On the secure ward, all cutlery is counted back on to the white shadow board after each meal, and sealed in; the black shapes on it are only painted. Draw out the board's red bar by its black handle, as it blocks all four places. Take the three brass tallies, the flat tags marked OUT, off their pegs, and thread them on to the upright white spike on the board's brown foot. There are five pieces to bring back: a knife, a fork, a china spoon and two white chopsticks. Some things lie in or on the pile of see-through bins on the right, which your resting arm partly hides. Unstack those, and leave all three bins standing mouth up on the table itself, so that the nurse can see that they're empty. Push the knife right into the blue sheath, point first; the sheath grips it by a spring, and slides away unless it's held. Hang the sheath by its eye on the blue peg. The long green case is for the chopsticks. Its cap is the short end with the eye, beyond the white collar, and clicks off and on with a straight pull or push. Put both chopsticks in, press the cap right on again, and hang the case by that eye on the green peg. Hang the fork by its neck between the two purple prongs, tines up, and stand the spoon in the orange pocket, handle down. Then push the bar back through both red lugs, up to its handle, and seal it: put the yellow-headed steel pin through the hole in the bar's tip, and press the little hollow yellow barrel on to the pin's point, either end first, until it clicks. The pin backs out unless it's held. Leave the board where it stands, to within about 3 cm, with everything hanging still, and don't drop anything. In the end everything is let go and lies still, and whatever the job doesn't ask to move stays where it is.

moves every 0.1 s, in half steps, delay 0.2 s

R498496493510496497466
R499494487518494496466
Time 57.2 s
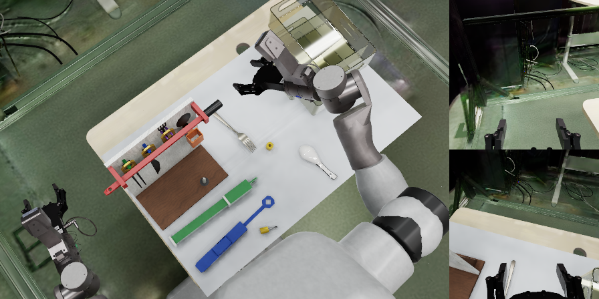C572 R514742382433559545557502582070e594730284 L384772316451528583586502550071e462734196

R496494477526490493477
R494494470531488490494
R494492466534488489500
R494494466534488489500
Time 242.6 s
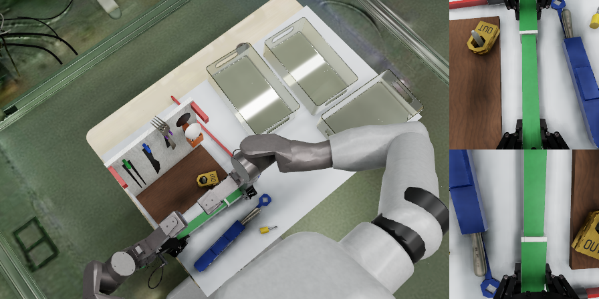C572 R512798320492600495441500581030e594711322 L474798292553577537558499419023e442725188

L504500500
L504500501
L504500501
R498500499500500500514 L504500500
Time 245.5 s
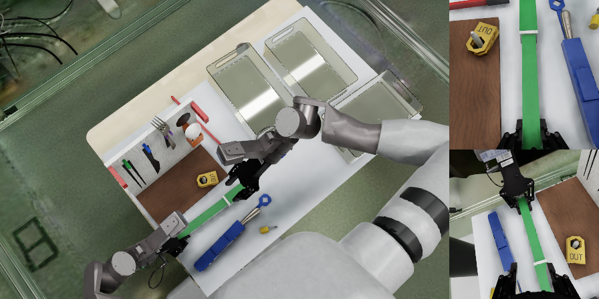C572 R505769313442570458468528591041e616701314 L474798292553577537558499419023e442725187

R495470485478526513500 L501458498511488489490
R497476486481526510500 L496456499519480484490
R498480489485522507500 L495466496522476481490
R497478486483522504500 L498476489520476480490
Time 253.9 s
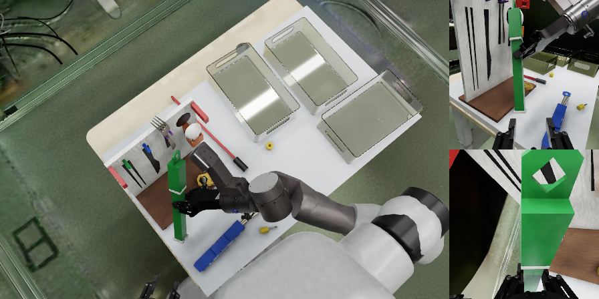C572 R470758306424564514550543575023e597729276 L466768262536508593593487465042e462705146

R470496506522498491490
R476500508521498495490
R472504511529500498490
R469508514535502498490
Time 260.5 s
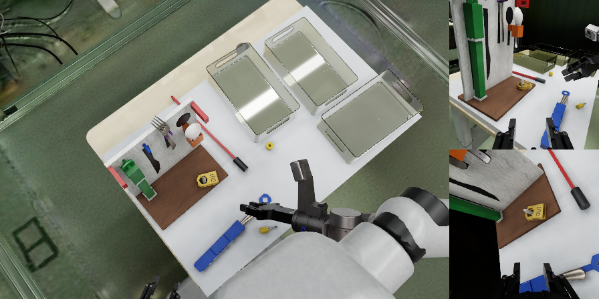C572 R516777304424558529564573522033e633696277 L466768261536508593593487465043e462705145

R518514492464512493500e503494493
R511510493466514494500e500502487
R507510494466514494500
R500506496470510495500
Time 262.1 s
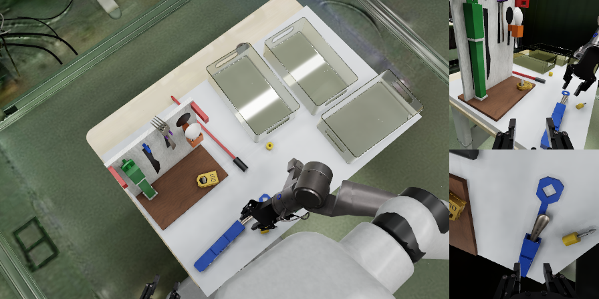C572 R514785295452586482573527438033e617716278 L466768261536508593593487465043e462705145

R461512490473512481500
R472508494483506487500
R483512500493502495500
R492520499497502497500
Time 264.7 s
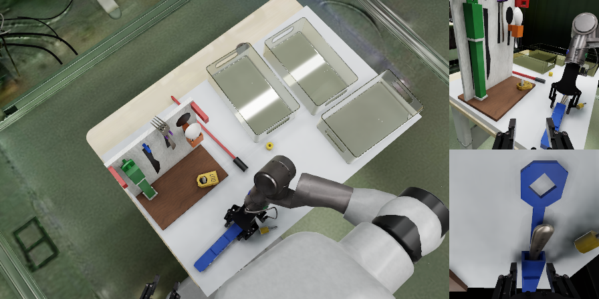C572 R506798291464587466569500427042e601727283 L466768261536508593593487465043e462705145

hold
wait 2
R500500500500500500460
R500500500500500500460
R500500500500500500471
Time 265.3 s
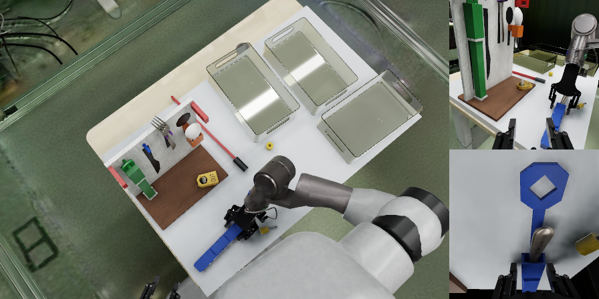C572 R506798291464587466569500427030e601727283 L466768261536508593593487465043e462705145

R500500500500500500472
R500500500500500500471
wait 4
R500472500
R500444500
R491436507514496507490
R485446511527490512490
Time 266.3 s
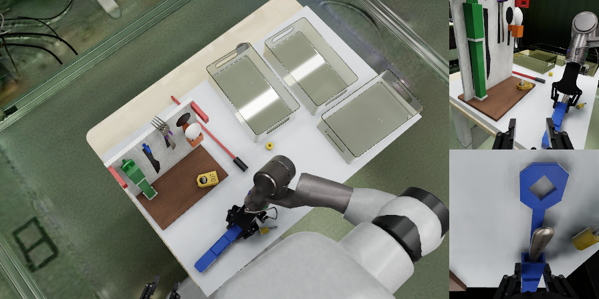C572 R506793291465587465569499427030e602726283 L466768261536508593593487465043e462705145

R485460505531486514490
R484470503532486516490
R484476503531484514490
R485478501529484513490e523482524
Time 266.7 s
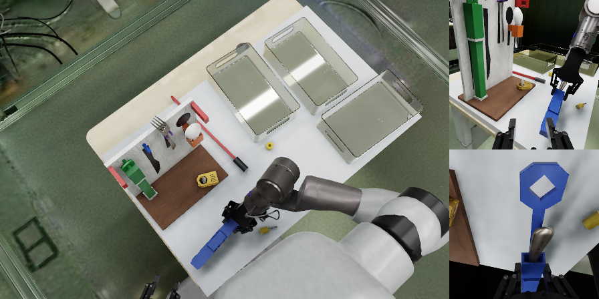C572 R503785295458589482573522435030e606724284 L466768261536508593593487465043e462705145

R481476506532484512490e519482530
R486478510533482510490
R479474511533480510490
R481476512532480506490
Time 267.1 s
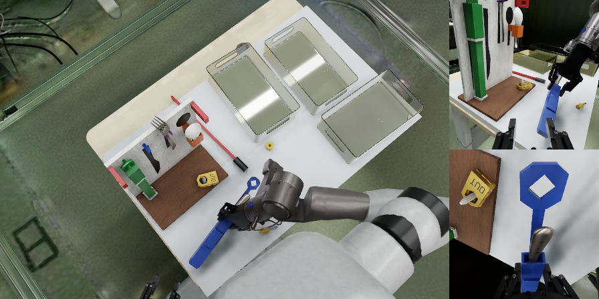C572 R499781296452588497577541451030e609721287 L466768261536508593593487465043e462705145

R479474511531480503490
R480474514531480503490
R482478515527482502490
R483480511522484500490
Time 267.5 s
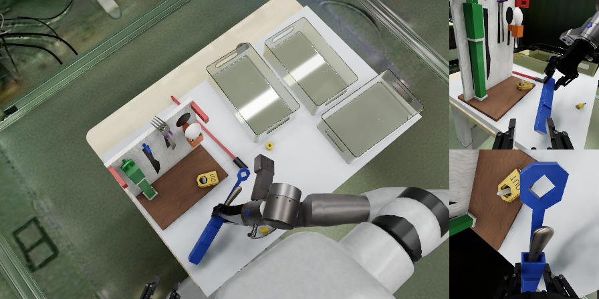C572 R496777299449586511581551472030e608721291 L466768261536508593593487465043e462705145

R481478512523482500490
R479474516528480500490
R477474517530480499490
R475472516530478499490
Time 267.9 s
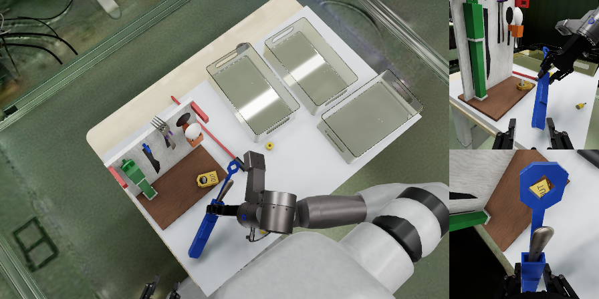C572 R493774302449584519584553493030e606721294 L466768261536508593593487465043e462705145

R472470513530478499490
R471468515532480499490
R472468511528482500490
R475472510523484500490
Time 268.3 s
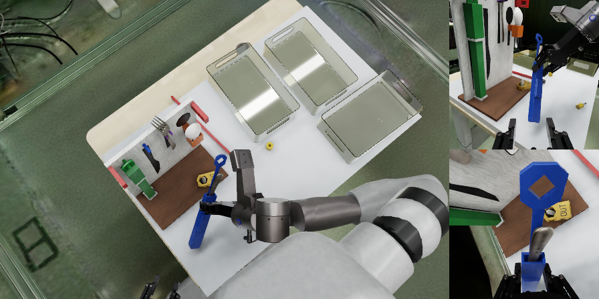C572 R488769306447579531585550517030e602722298 L466768261536508593593487465043e462705145

R475474510523484500490
R475476510526484499490
R474476512529482498490e484510496
R471476515529480498490e485510494
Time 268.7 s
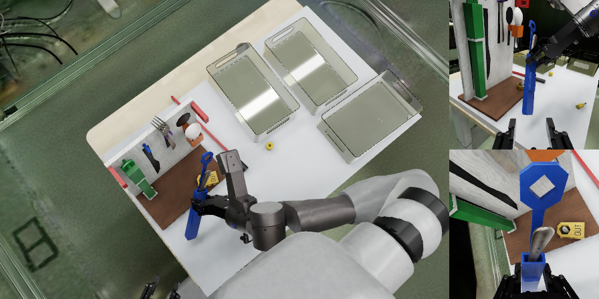C572 R484764308444573538582545536030e598723301 L466768261536508593593487465043e462705145

R471478515529480498490
R471480519531480497490
R470482519531478497490
R469484520531478497490e488500510
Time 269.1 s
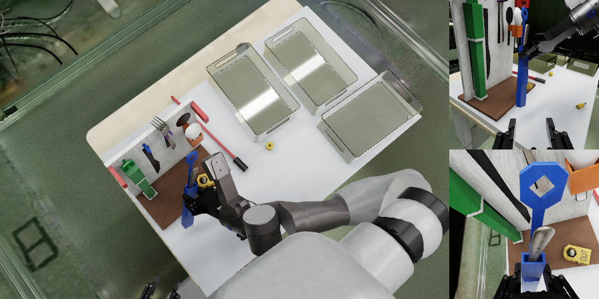C572 R478760311439566544576532556030e595724302 L466768261536508593593487465043e462705145

R472486524532478495490e491500507
R473488522530480494490
R469488525529480496490
R469490525527480495490
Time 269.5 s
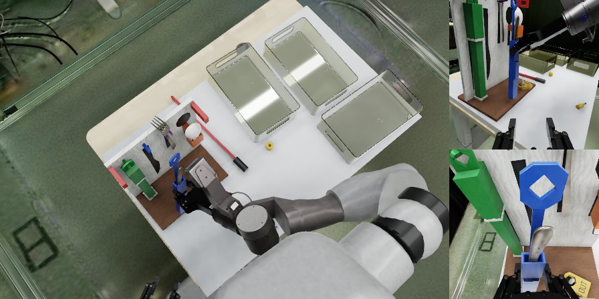C572 R472757315434558548566515573030e592724305 L466768261536508593593487465043e462705145

R482494521518488496490
R487496519509494499490
R487500517504496500490e496502499
R487500517e497502497
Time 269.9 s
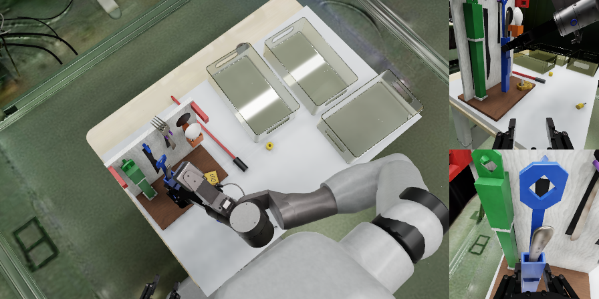C572 R468756319430553548559504581030e590723309 L466768261536508593593487465043e462705145

R490500515504500501490
R489500511
R489498513504498501490
R489498511
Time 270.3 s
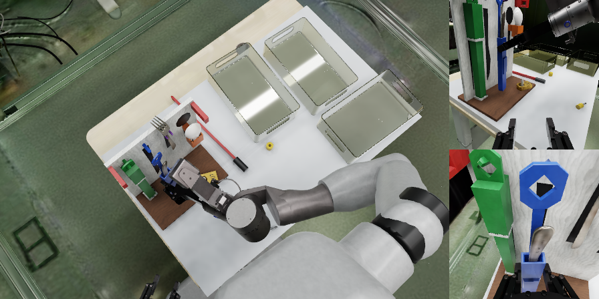C572 R466757322430552549558501581030e589723309 L466768261536508593593487465043e462705145

R491498512503498499490
R495498507
R496496505
R497496501
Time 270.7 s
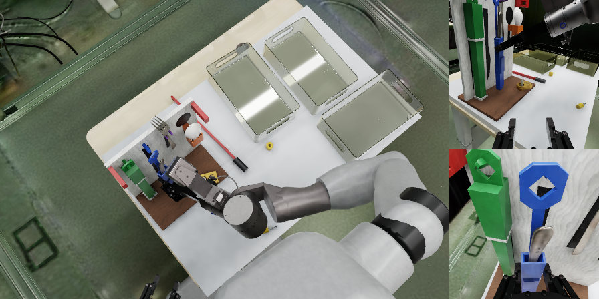C572 R465757323430552548557500582030e588723310 L466768261536508593593487465043e462705145

R499496502
R499496502
R499496502
R499496502
R499496502
R499496502
R499496502
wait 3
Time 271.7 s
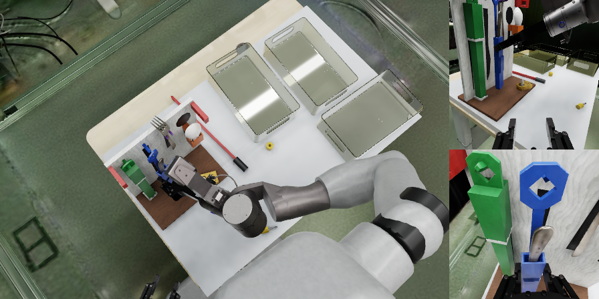C572 R464757323430552548557500582030e588723310 L466768261536508593593487465043e462705145

hold
R496500505
R493502508
R493502512
R492504510
R491504512
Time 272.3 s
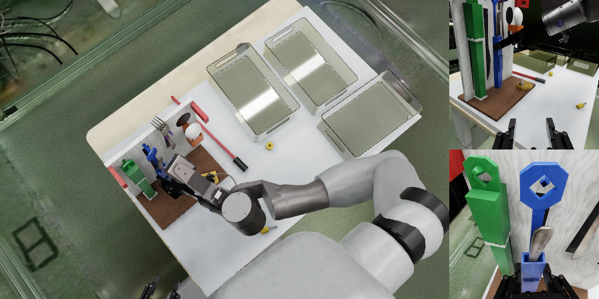C572 R463757324429552548557500582030e587722311 L466768261536508593593487465043e462705145

R492504510
R491504512
R489504511
R492504510
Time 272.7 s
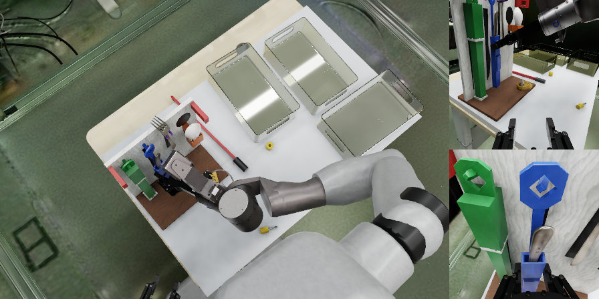C572 R462757327429552548557500582030e586722311 L466768261536508593593487465043e462705145

R493506508
R495512507
R496510505
R499504502
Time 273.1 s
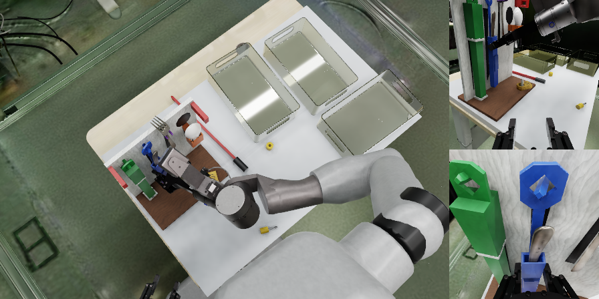C572 R460758328429552548557500582030e585722312 L466768261536508593593487465043e462705145

hold
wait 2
R498502499500500500514
R498502499500500500507
R500502500500500500505
